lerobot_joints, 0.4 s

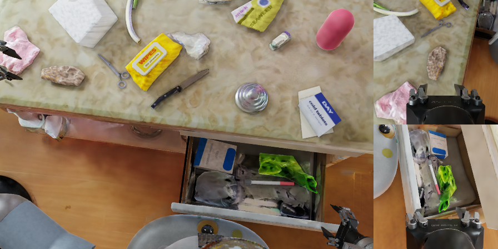R joints -129 48 65 127 -21 0 -39, 212 -352 340, 45 23 -86, 89 -18 41, 74. L joints -43 -30 94 -30 -46 -18 88, 500 595 511, 10 -36 -93, -96 -27 0, 63. Camera 114 61 1529, 27 3 -96, 13 -99 0
{"right_j1.pos": -129.2, "right_j2.pos": 48.3, "right_j3.pos": 64.8, "right_j4.pos": 127.0, "right_j5.pos": -21.1, "right_j6.pos": 0.3, "right_j7.pos": -39.0, "right_grip.pos": 71, "left_j1.pos": -42.7, "left_j2.pos": -30.3, "left_j3.pos": 94.0, "left_j4.pos": -30.5, "left_j5.pos": -45.7, "left_j6.pos": -18.2, "left_j7.pos": 87.6, "left_grip.pos": 61}

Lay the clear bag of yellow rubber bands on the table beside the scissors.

{"done": true}
